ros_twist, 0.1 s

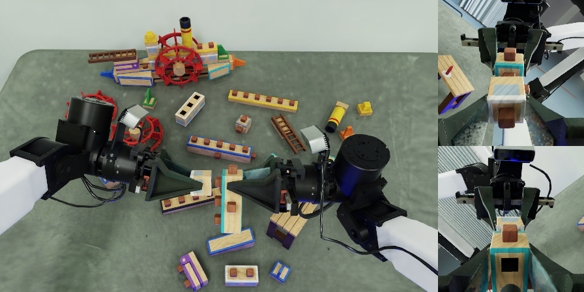R 267 -32 249, 4 100 -3, 78 -5 -62, 31. L 269 28 247, -15 -97 -19, -76 0 65, 31. Camera 5 -8 708, 58 0 -81, 1 -100 0

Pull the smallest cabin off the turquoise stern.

right_twist: {linear: {x: 0.004, y: -0.028, z: 0.004}, angular: {x: 0.00, y: 0.00, z: 0.00}}
right_gripper: {position: 0.000}
left_twist: {linear: {x: 0.000, y: 0.000, z: 0.000}, angular: {x: 0.00, y: 0.00, z: 0.00}}
left_gripper: {position: 0.000}
